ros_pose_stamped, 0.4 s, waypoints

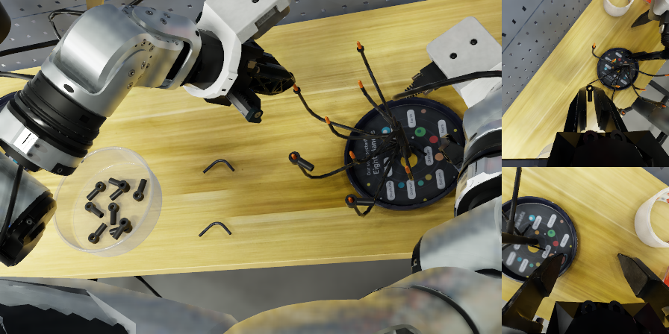R 332 -162 16, 43 24 -87, 59 -80 7, 82. L 331 19 115, 34 -35 -87, -70 -71 1, 10. Camera -15 -215 697, 37 37 -85, 15 -93 -33
right_pose: {position: {x: 0.3323, y: -0.1621, z: 0.0165}, orientation: {x: -0.916, y: -0.310, z: -0.248, w: 0.046}}
right_gripper: {position: 0.0818}
left_pose: {position: {x: 0.3312, y: 0.0192, z: 0.1154}, orientation: {x: 0.896, y: -0.367, z: 0.229, w: 0.101}}
left_gripper: {position: 0.0098}

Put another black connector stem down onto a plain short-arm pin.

right_pose: {position: {x: 0.3291, y: -0.1643, z: 0.0136}, orientation: {x: -0.920, y: -0.307, z: -0.239, w: 0.044}}
left_pose: {position: {x: 0.3328, y: 0.0196, z: 0.1104}, orientation: {x: 0.896, y: -0.369, z: 0.229, w: 0.097}}
left_gripper: {position: 0.0025}
